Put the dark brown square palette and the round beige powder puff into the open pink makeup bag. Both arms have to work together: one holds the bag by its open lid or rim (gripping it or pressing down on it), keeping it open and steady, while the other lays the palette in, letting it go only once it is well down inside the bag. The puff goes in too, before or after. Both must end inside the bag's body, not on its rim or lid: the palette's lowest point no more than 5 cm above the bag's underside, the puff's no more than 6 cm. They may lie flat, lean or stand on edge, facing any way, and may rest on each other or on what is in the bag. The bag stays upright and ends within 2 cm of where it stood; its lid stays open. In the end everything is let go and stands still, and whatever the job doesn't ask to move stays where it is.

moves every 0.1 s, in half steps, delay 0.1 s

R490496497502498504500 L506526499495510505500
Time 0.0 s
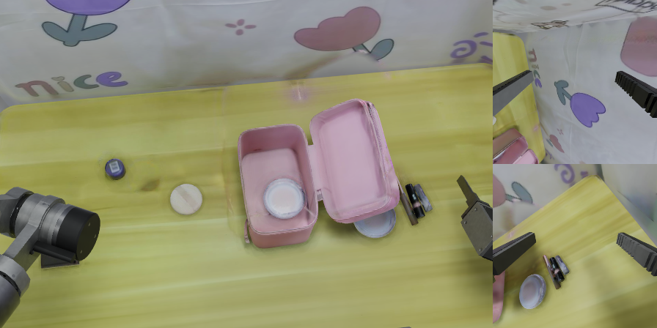C572 R598767329492563577589539477092e607746205 L402693344492560579492420560092e432707302

R477496489501494508500 L512552497491520511500
R464490482500490514500 L519588492481536522500
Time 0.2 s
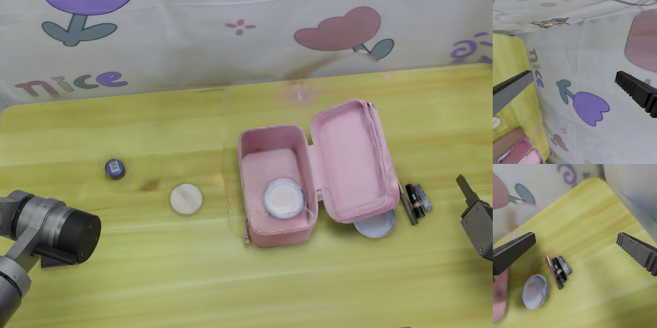C572 R597766329490562578589541478092e607746204 L403696344495561579499421561092e432710301

R454486478500488520500 L526616487476550531500e504572462
R441480473501486522500 L527630477474554535500e506580452
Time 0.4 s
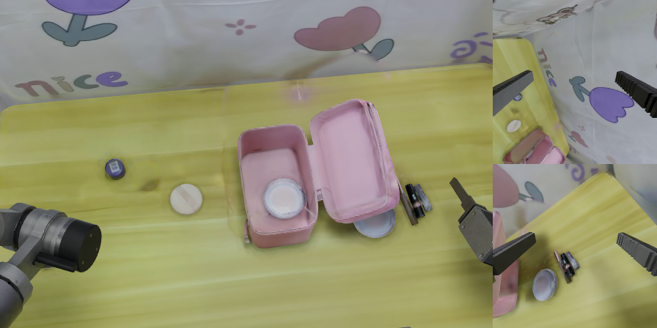C572 R593764328483561578587546482092e609744202 L405706344500566575517426566092e431716298

R433476470503484525500 L528634469472554533500
R427478469503484527500 L529632459472554533500
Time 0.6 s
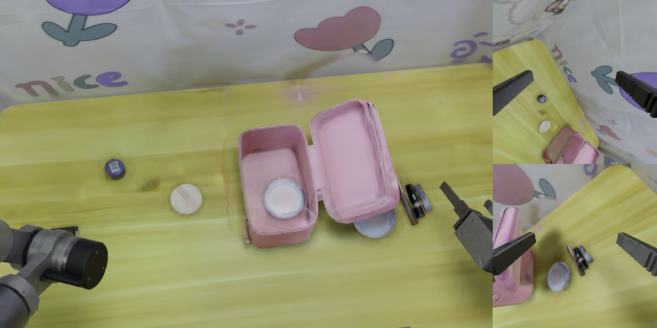C572 R586761325474558578584554488092e612741199 L408720341505573568539436566092e432725292

R425476471503482529500 L528630451472554533500
R426480475502482530500 L527626441474552533500
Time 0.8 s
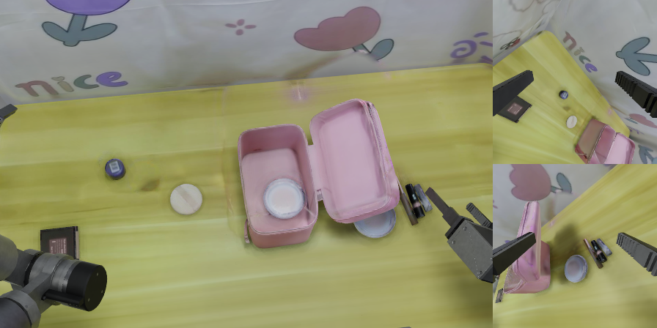C572 R579758322464553577578562494092e614738196 L411733337508580559560449561092e430734286

R426482481502480530500 L526624435474550533500e500574413
R437488487501482526500 L524620430474548531500e503568406
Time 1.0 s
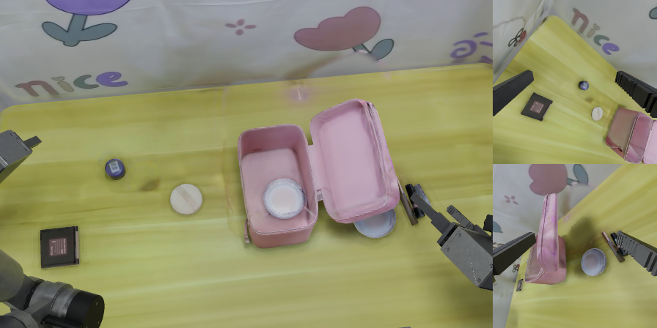C572 R571755320453547574571570501092e616736195 L414746331508586550577463552092e428742277

R449492492501486524500 L525618426476546529500
R462498496502490518500 L523612424476544529500
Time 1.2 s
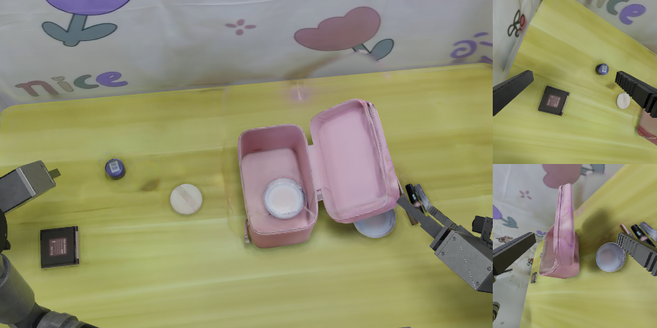C572 R565754319444542571565576506092e618736195 L417758324506591541589476539092e428749267

R474500497501494510500 L521606422477542527500
R486502496 L515576439484532520500
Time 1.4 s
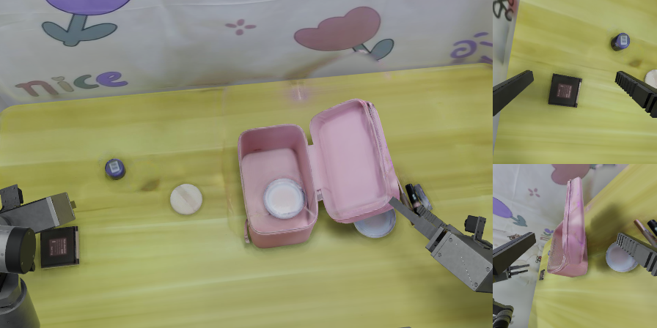C572 R562753319440538570560579509092e619736196 L419770316502594533596489525092e426755257

R494502497 L509552457488522515500
R496504498 L504526480493510507500
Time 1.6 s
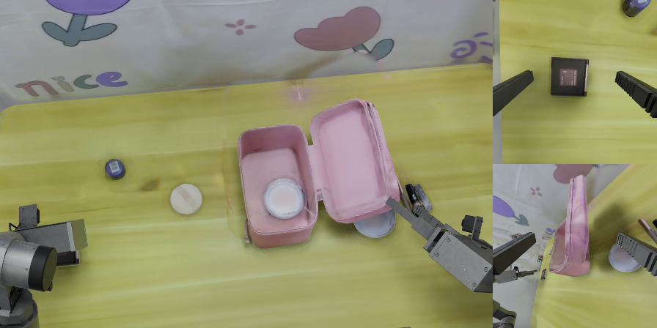C572 R561753319439537570560580510092e619737196 L421777310499596528599496514092e423758249

R496504498 L501508494e507500495
R498504496
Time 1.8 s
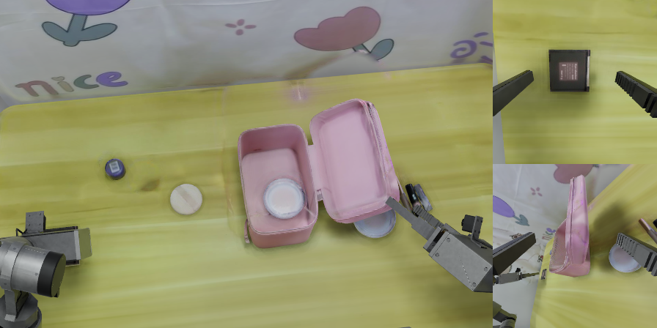C572 R561753319439537570560580510092e619737196 L421779309498596526599499511092e423759247

R498504496
hold
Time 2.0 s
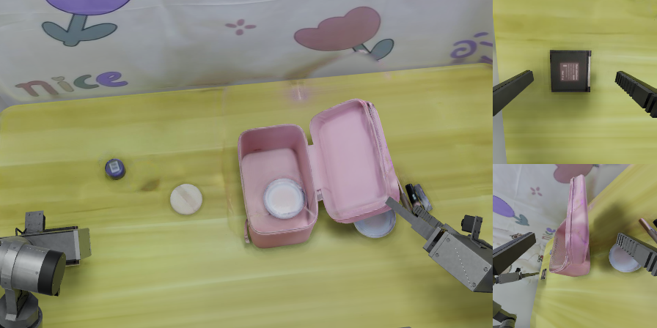C572 R561753319439537570559580510092e619737196 L421779309498596526599499511092e423759247

hold
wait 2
R484510512498500500463 L493520505500500500492
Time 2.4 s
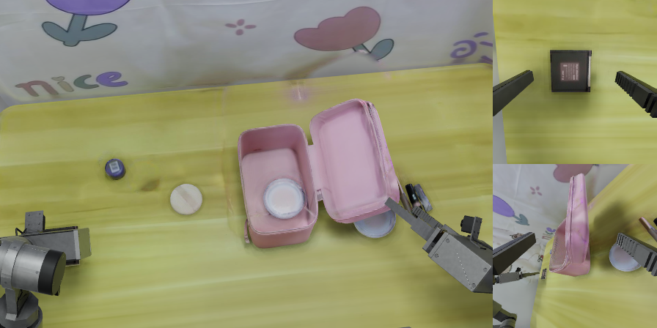C572 R560754319439537569559580509092e619737196 L421779309498596526599499511092e423759247

R471518525500502500463 L489540509500500500492
R466518532502502498473 L491550505500498500495
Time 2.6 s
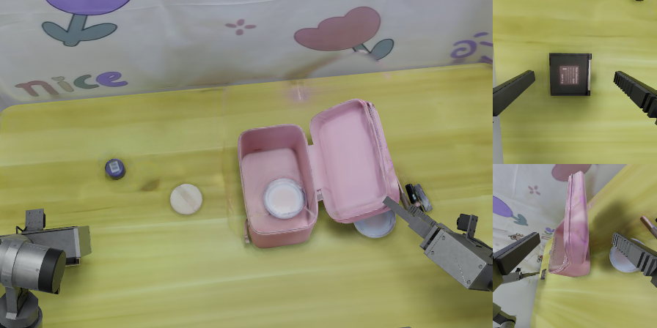C572 R558755320439538569559580509076e617739198 L421781310498596527599499512087e423759245

R468518534500500500486 L496552502
R479512528500500500495 L498540498
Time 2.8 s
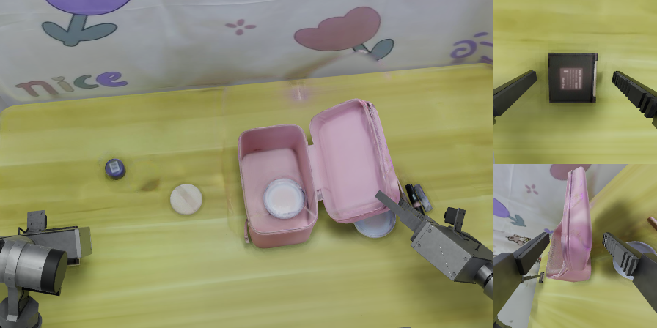C572 R555757324440538570560580508060e613743201 L420787311498596527599499512085e422760241

R486508516 L498526498
R491504507500500500460 L500512500498500502460
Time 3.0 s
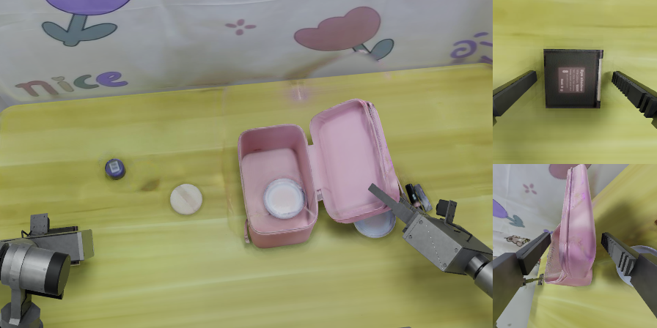C572 R553758327440538570560580509058e611745204 L420790311498596527599499512085e421761238

R496502504500500500460 L500506500498500500460
R500500502500500500460 L500502500500500500460
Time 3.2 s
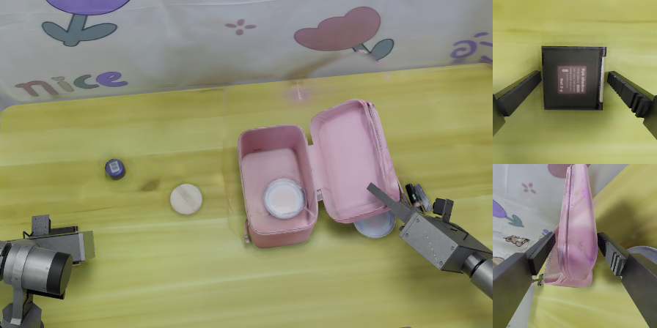C572 R552759327440538570560580508041e611746205 L420792310497597526599499512069e421761237

R500500500500500500466 L500500500500500500460
R500500500500500500470 L500500500500500500460
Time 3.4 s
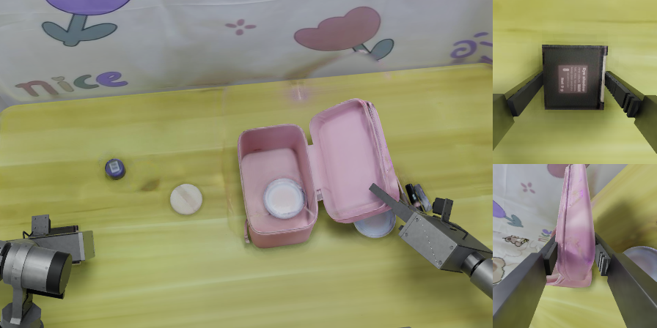C572 R553759327440538570560579508030e611746205 L420792310497597526599499512064e421761237

R500500500500500500470 L500500500500500500460
R500500500500500500470
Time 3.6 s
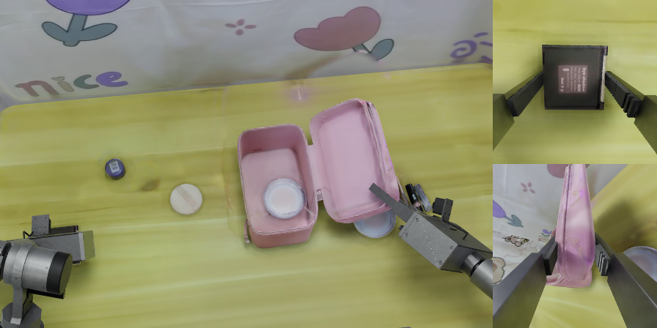C572 R553759327440538570560579508030e611746205 L420792310497597526599499512064e421761237

L500472500502506500490
L500446500502510500490
L533420510504534496490
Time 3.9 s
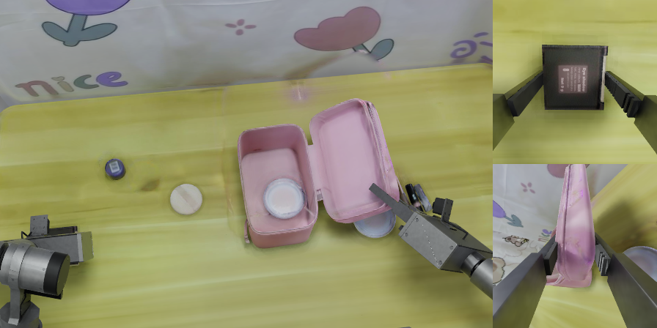C572 R553759327440538570560579508030e611746205 L419787310498596526600500509064e420760241

L562404517507556495490
L598426526507558495490
